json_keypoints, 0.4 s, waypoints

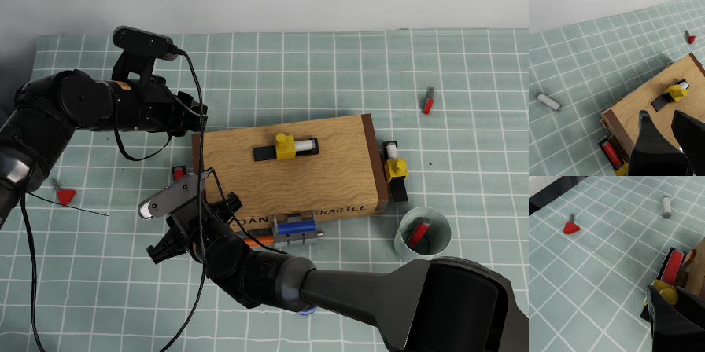R 270 151 73, 60 46 -65, 60 -80 0, 15. L 368 119 199, 41 -47 -78, -47 -84 26, 26. Camera 3 0 849, 38 3 -93, 0 -100 -3
{"right": {"points": [197.9, 95.3, 150.9, 260.0, 164.5, 73.1, 280.9, 136.9, 72.9]}, "left": {"points": [319.5, 175.1, 293.0, 357.7, 99.6, 204.9, 379.2, 138.1, 193.1]}}

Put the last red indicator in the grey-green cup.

{"right": {"points": [186.5, 94.0, 151.5, 254.3, 156.7, 74.2, 266.1, 140.6, 74.1]}, "left": {"points": [292.7, 186.4, 229.6, 319.3, 136.6, 121.2, 317.0, 181.8, 109.9]}}
